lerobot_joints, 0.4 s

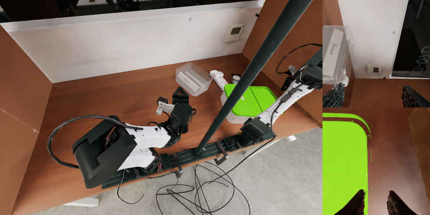R joints -70 124 102 -56 -15 -51, 206 -672 88, 31 -11 -95, -29 -96 1, 23. L joints -67 60 12 48 -49 -91, 224 38 218, 95 -32 -2, 2 1 100, 55. Camera -168 234 667, 59 -16 -79, -26 -96 0
{"right_j1.pos": -69.7, "right_j2.pos": 123.7, "right_j3.pos": 101.7, "right_j4.pos": -55.8, "right_j5.pos": -14.6, "right_j6.pos": -50.7, "right_grip.pos": 26, "left_j1.pos": -67.1, "left_j2.pos": 60.5, "left_j3.pos": 11.5, "left_j4.pos": 47.9, "left_j5.pos": -48.5, "left_j6.pos": -90.9, "left_grip.pos": 62}

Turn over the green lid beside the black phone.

{"right_j1.pos": -70.7, "right_j2.pos": 125.1, "right_j3.pos": 101.5, "right_j4.pos": -55.7, "right_j5.pos": -15.8, "right_j6.pos": -51.4, "right_grip.pos": 25, "left_j1.pos": -67.1, "left_j2.pos": 60.5, "left_j3.pos": 11.5, "left_j4.pos": 47.9, "left_j5.pos": -48.5, "left_j6.pos": -90.9, "left_grip.pos": 62}
